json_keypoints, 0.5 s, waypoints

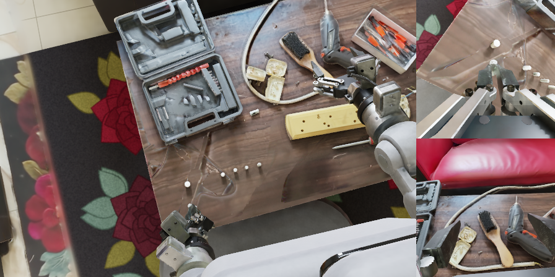R 419 -216 194, 80 11 -59, 14 -99 0, 88. L 167 149 69, 54 -3 -84, 50 -79 35, 9. Camera 150 118 1274, 14 -3 -99, -22 -98 0
{"right": {"points": [322.9, -229.5, 265.0, 411.2, -162.3, 194.1, 426.6, -269.4, 194.4]}, "left": {"points": [102.4, 152.9, 170.0, 174.3, 137.6, 74.0, 159.9, 160.2, 63.9]}}

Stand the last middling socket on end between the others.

{"left": {"points": [112.8, 112.7, 134.5, 208.9, 95.8, 63.9, 207.4, 115.4, 60.0]}}
